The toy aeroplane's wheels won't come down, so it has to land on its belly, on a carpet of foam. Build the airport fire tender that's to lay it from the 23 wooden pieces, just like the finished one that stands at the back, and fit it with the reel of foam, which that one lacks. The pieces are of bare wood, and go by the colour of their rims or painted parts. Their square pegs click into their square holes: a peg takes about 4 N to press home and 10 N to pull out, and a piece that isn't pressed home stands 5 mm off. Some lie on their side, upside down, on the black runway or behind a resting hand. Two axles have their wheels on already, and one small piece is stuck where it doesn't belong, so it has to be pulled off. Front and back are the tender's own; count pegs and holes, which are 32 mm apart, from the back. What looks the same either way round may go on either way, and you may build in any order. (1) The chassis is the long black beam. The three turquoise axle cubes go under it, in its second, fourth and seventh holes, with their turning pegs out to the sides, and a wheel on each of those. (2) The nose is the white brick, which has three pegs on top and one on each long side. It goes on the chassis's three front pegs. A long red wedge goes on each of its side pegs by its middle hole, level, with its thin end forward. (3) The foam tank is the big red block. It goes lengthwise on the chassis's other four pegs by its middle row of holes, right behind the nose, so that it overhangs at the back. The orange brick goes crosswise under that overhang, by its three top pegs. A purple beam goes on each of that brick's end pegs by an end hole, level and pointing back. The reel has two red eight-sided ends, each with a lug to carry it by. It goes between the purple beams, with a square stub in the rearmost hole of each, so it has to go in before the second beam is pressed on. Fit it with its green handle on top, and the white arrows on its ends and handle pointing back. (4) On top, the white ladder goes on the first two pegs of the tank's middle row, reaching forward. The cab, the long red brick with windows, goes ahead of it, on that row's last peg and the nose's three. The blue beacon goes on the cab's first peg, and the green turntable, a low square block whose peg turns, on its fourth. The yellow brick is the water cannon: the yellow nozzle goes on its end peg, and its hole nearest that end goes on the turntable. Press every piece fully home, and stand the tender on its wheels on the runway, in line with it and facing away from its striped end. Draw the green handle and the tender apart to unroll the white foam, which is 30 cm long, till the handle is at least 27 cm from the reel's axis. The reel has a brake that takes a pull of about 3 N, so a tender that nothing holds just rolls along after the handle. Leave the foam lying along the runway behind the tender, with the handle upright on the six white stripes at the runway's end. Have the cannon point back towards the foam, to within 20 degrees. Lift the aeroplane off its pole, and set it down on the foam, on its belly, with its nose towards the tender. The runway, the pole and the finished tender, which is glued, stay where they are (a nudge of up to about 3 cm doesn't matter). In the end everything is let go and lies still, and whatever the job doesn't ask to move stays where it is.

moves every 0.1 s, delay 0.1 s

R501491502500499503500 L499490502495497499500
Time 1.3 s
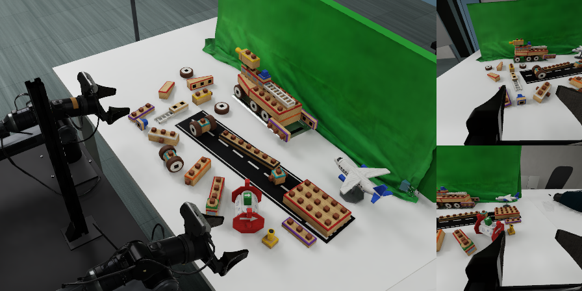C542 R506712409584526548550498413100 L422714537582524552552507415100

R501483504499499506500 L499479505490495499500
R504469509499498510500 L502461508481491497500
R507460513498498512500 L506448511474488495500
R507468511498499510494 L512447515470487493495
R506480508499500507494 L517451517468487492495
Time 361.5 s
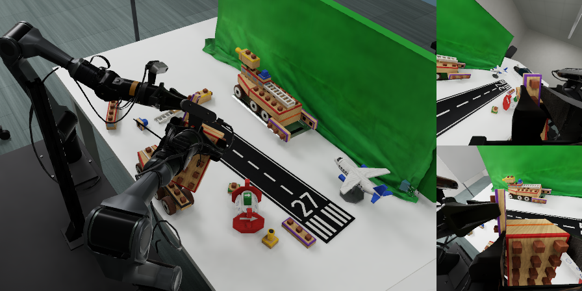C542 R486690472519550585590526464095 L480679486596507473480450416031

L499501501500500500523
L499500501500500500518
hold
hold
hold
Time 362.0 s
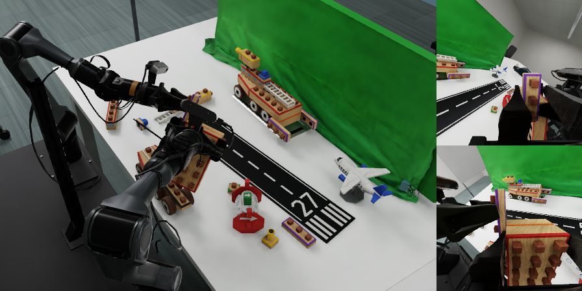C542 R486690472519550585590526464095 L480679486596507472480450416052

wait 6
R507503497498503502490 L489502503501499501500
R515506495496506504490 L479502506
R527512489493512507490 L472502508
R536515484491516510490 L470503509
R541517478490520512490 L480503506
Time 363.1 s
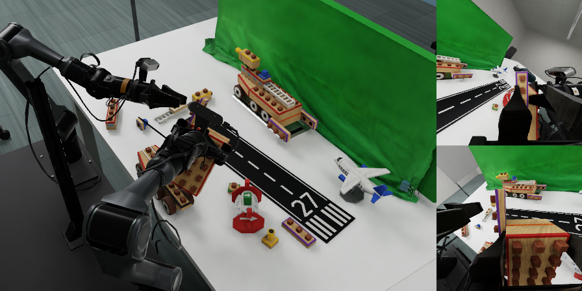C542 R493694469524557579583529453095 L471677489596506473480451415052

R542518474489521513490 L490504503
R542518470489522513490 L497505501
R540517467489523513490 L499505500
R538517464490524513490 L500505500
R536516461490524513490 L500505500
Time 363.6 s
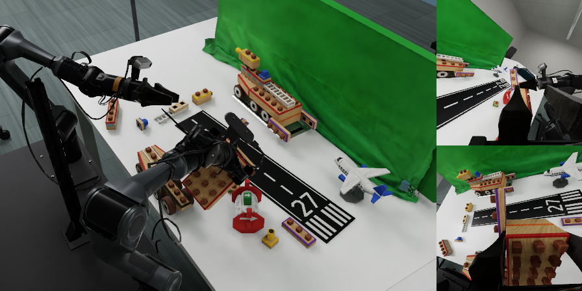C542 R509701459534571562561533428095 L469677489596506473480450416052

R534516458491525513490 L500504500
R531515456491525513490 L500503500
R528514453491526513490
R526513451491526513490
R522513449491527513490
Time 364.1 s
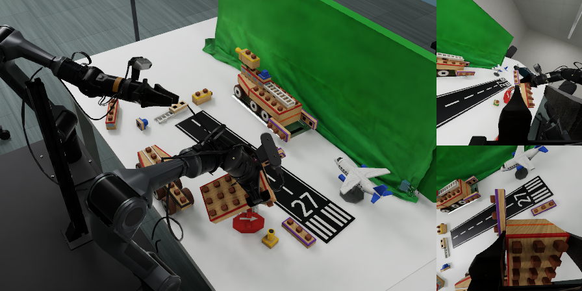C542 R523706443540583539526530408095 L469678489596508473481450415052

R519512448491527513490
R516511446491528513490
R513510444491528513490
R509509443491529512490
R505509442491529513490
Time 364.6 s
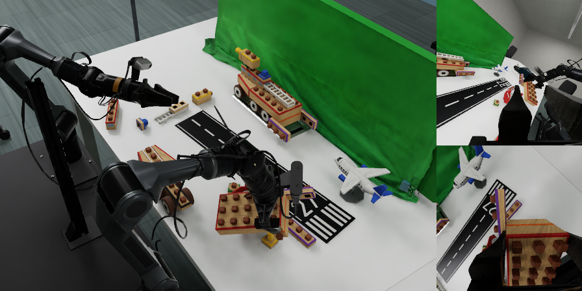C542 R533710420536593512481520404095 L469678489596508473481450415052

R501508441491530513490
R497508440491530513490
R495515444491528512490
R494523448491527512490
R494537464493518509490
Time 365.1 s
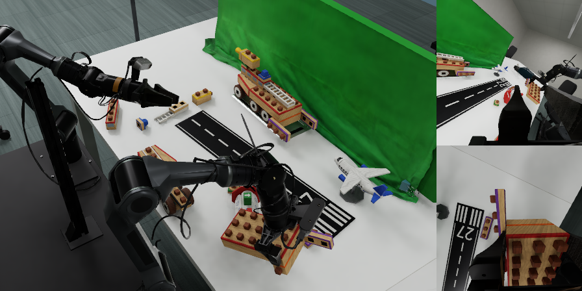C542 R536714401525596493446508416095 L469678489596508473480451415052

R493547478495511507490
R491549489497504505490
R491545493499502504490
R491528494499501503490
R492515494498501503490
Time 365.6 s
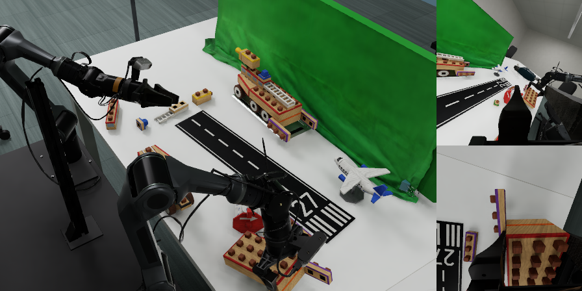C542 R535730395520597487436503423095 L469678489596508473480451415052

R492506494498501503490
R492504494498501504490
R491505494498501504490
R491505494498501504490
R491504494498501504490
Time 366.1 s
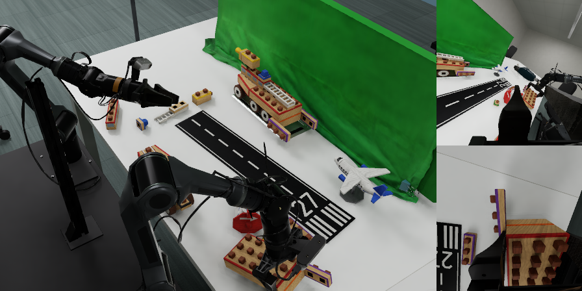C542 R535731395520597487436503424095 L469678489596508473480451415052

R493503495498500503490
R495502497
R497501498
hold
hold
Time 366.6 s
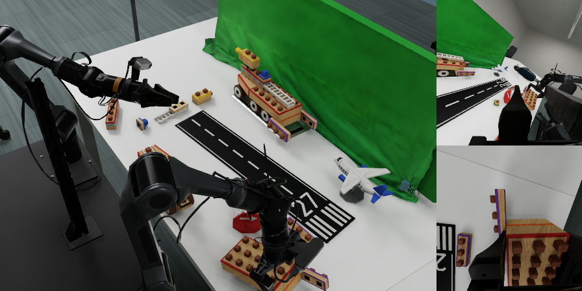C542 R534732394518597485435500424095 L469678489596508473480451415052

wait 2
R500504500
R500508500
R500510500
R501510501
R503507501
R504507502
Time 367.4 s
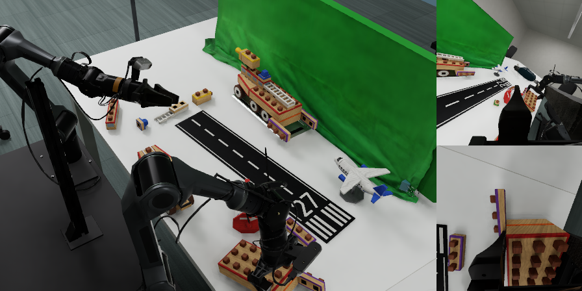C542 R532735393516597484435498424095 L469678489596508473480451415052

R504508502
R504507502
R503505502
R503502502
R503501502
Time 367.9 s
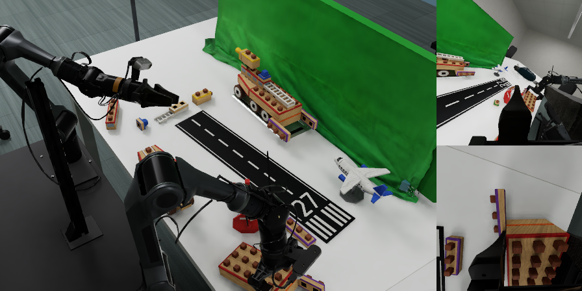C542 R533738393516597484435498424095 L469678489596508473480451415052

R503501502
R503501502
R503501502
R503501502
R502501502
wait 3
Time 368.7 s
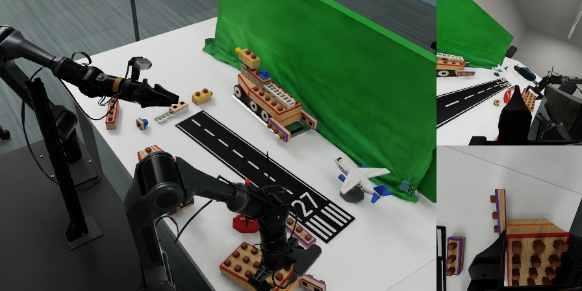C542 R533738393517597485436499424095 L469678489596508473480451415052

R500500500500501500514
R500500500500500500506
R500500500500500501505
hold
R498500499
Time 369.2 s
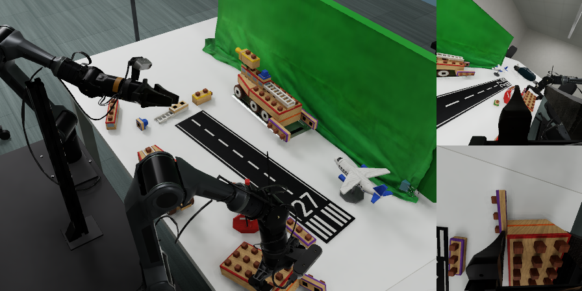C542 R534738394518597485435500424099 L469678489596508473480451415052

hold
hold
hold
hold
hold
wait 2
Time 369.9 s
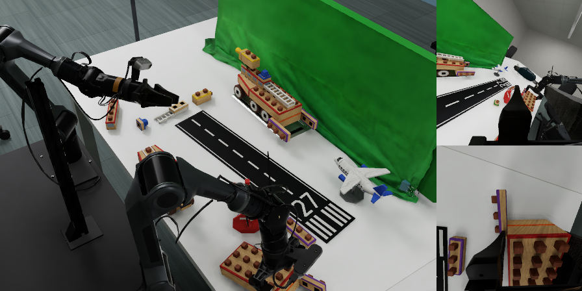C542 R534738394518597485435500424099 L469678489596508473480451415052

R498492501
R496483503
R495475504
R494469505
R493467507498488500500
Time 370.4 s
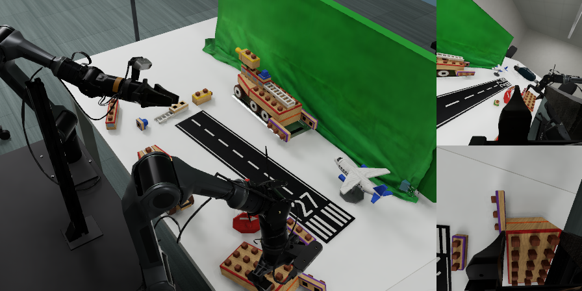C542 R533733394516597484434499425099 L469678489596508473480451415052

R491467509496476502500
R490474510493460505500
R490481510490450507500
R491487510489443508500
R492488510489441508500
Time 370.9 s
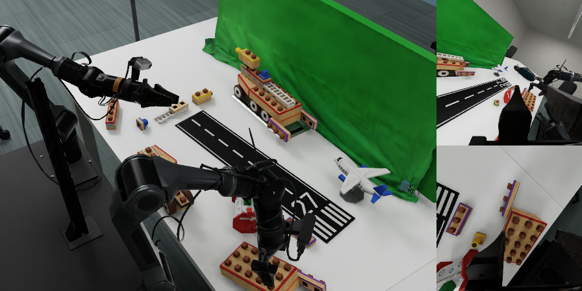C542 R529724397516597484474488404099 L469678489596508473481451415052

R492490509489440508500
R492491509489440508500
R491495510489441508500
R491498510489441508500
R490503509489441508500
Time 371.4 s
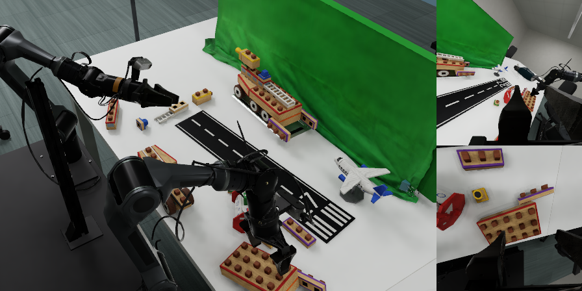C542 R526721401516597484563477426099 L469678489596508473481451415052

R489507508489440508500
R489511508488440508500
R490513508489440508500
R492515509489440507500
R492517509489439507500
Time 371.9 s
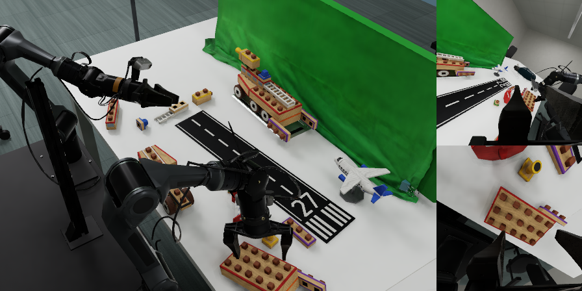C542 R521725404515597483599485502099 L469678489596508473481451415052

R491518508490441506500
R490518507490443506500
R492515506492453505500
R494511504493462504500
R497507503496477502500
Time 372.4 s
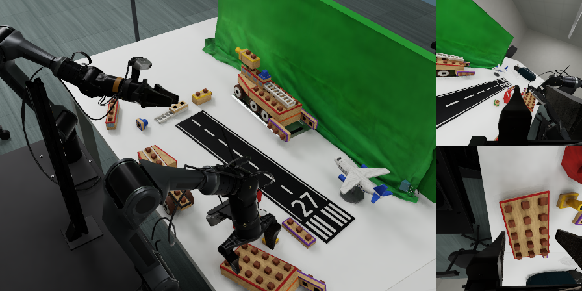C542 R518731407517597484576498565099 L469678489596508473481451415052

R498505501498488500500
R499503500500495499500
R499503500
R499502500
hold
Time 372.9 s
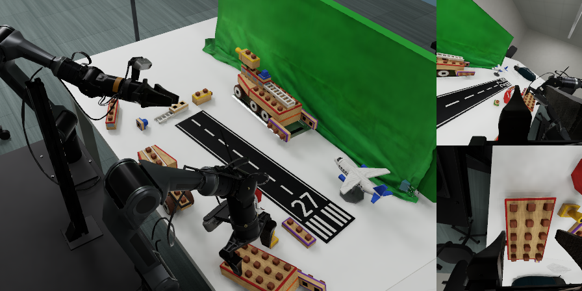C542 R517732407518597484566500575099 L469678489596508473481451415052

hold
hold
hold
hold
hold
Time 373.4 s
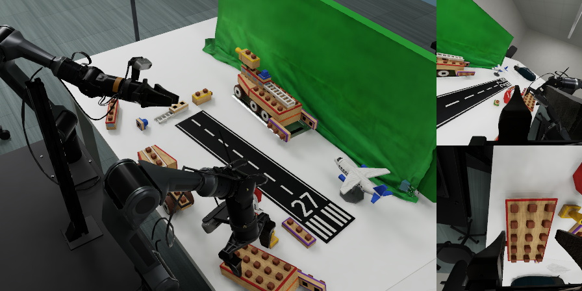C542 R517733407519597485565500576099 L469678489596508473481451415052

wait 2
R500503499
R501506499
R501508499
R501508499
R500506499
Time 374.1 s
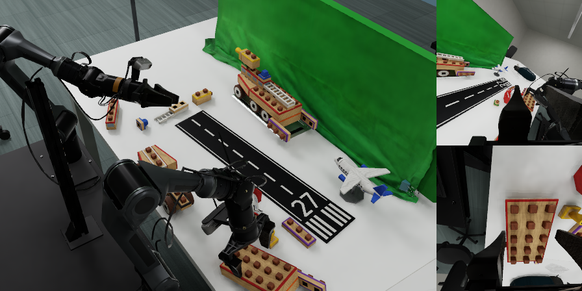C542 R517734407520597486564498577099 L469678489596508473481451415052

R500505499
R500504499
R500504499
R499504499
R500504499
R500503499
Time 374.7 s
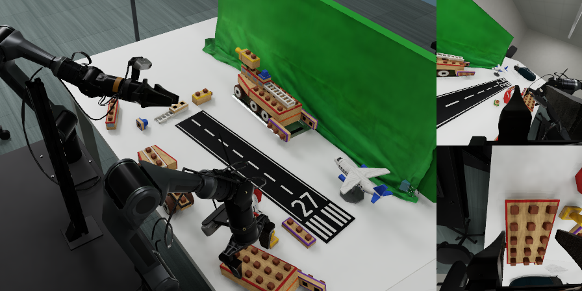C542 R517735407520597486564498577099 L469678489596508473481451415052

hold
hold
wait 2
R501506498
R502511497
R502511498
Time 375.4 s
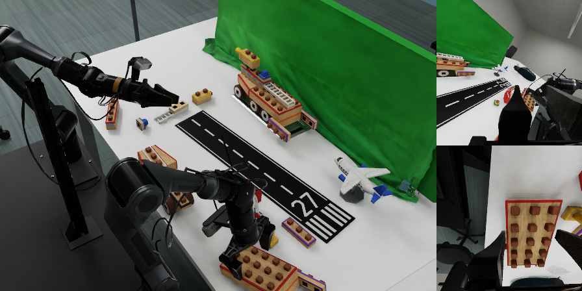C542 R517736407519597485564499576099 L469678489596508473481451415052

R502510498
R502509499
R502510499
R502509499
R502509499
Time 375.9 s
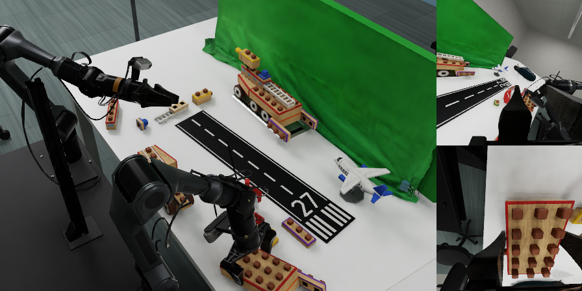C542 R518741406519597485564499576099 L469678489596508473481451415052

R502509499
R501507499
R500504499
hold
R500501500499500500460
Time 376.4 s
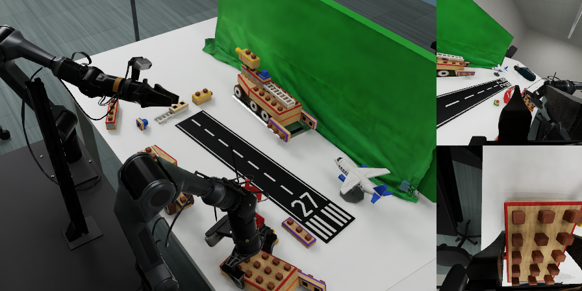C542 R519743406519597485564499576099 L469678489596508473481451415052

R500500500499500500460
R500500500500500500460
R500500500500500500460
R500500500500500500460
hold
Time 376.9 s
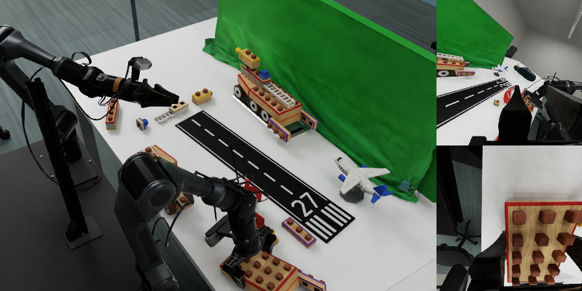C542 R519743406519597485565499576095 L469678489596508473481451415052

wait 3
R500490500 L501510508502497505500
R500479499 L501521516503494511500
R494465500501500498490 L497540526506491521500
R489453501502499496490 L492552531507489529500
R483449500504499494490 L488547525505491527500
R477450499505498494490 L487534516503495522500
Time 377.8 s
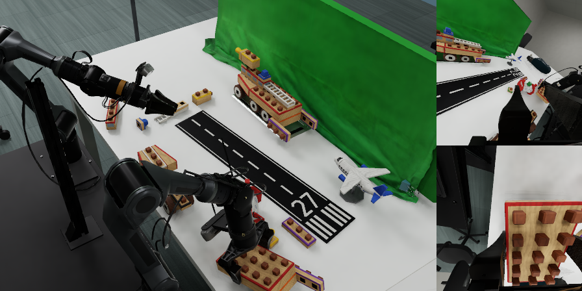C542 R516735404520597484565499576095 L467693497593533484501454411052

R473452504507499495490 L480531506501499522500
R482466505506499496490 L481521500499503517500
R481467509507500496490 L471530493497507524500
R483467522511502496490 L461527477492515526500
R484464535514503496490 L451525463488521529500
